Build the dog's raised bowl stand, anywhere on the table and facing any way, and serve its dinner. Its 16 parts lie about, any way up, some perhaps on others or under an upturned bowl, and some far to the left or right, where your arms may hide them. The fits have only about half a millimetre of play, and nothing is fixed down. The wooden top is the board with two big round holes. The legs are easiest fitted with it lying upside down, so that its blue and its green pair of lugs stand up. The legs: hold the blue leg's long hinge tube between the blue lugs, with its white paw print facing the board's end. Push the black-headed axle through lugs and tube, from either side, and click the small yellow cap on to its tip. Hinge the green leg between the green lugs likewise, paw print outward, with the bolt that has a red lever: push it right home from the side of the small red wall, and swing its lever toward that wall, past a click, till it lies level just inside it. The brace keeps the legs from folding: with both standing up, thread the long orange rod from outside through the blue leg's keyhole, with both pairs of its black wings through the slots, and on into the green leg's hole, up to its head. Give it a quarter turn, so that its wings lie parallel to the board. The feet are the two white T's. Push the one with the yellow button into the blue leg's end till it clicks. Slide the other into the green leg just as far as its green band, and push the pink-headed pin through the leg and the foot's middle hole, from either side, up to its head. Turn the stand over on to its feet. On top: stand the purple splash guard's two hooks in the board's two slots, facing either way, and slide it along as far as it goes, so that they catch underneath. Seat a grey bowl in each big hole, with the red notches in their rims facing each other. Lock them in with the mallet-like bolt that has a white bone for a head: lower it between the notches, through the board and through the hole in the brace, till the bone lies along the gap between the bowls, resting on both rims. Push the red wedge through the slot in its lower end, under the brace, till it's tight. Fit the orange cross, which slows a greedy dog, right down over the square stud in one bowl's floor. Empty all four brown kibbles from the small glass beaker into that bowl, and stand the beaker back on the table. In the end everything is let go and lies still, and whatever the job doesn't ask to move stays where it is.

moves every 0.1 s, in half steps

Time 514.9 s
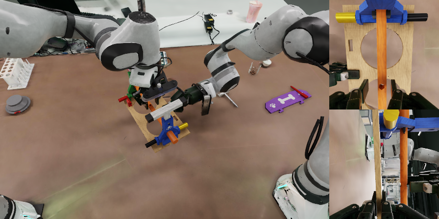C552 R500675389414501450498400501009e601576368 L489660381500600501413500450042e386558325

R501482498 L495510497
R502486497 L497508498
R502490497 L497506501
R502494497
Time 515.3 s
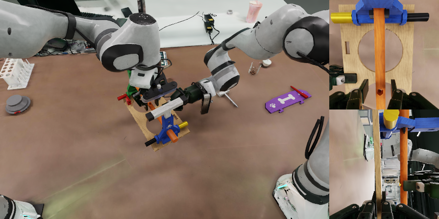C552 R500673389414501449499400501009e601575368 L488661380499600500413499450042e386559325

R503498495
R503500495
R503502495 L499472502
R503502495 L500446500
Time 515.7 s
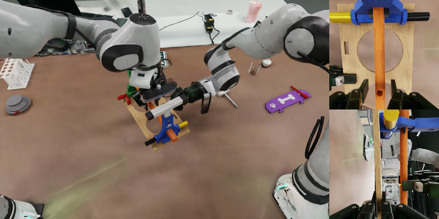C552 R500673389414501449498400502009e601575367 L488661381499600500413499450042e386558325

R503502495 L484420502
R503500495 L468400501
L460398495
L436416496
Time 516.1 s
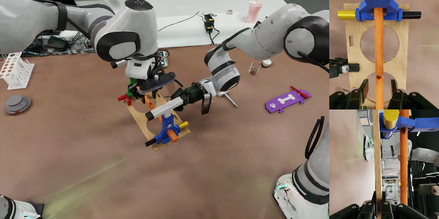C552 R500673389414501449498400502009e601575367 L485651382499600501414500449042e384556320

L418436494
L402456493
L391472490
L385480489
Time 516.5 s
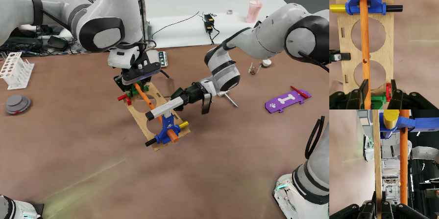C552 R500672388414501449498400502009e601575367 L476644383500600500414500450042e381552312

L387482490
L386484492
L387484493
L389486494
